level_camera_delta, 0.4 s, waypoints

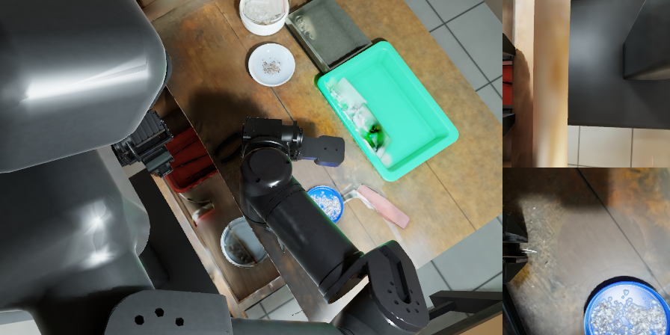R 34 947 237, 0 100 1, -8 1 -100, 14. L -204 1024 269, 1 100 0, -55 0 84, 41. Camera 961, 0 97 24, 100 0 0

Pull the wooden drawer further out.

R500502501500499500499 L500500500500502500499
